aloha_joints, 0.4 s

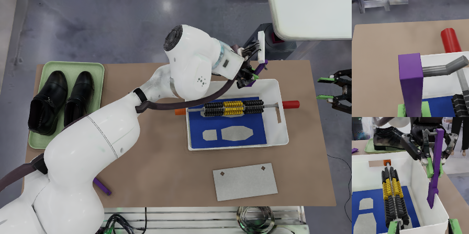R joints -58 18 27 -115 62 86 -136, 538 -458 224, 18 97 -19, 98 -17 8, 50. L joints -26 53 -28 -57 -26 139 68, 606 -265 185, 0 -78 -62, -100 -3 4, 12. Camera 305 3 847, 23 -1 -97, -2 -100 0
[-0.448, 0.931, -0.486, -0.997, -0.459, 2.428, 1.194, 0.14, -1.020, 0.313, 0.470, -1.999, 1.090, 1.493, -2.379, 0.61]

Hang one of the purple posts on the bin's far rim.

[-0.445, 0.930, -0.488, -1.006, -0.463, 2.434, 1.200, 0.04, -1.020, 0.313, 0.470, -1.999, 1.090, 1.493, -2.379, 0.60]
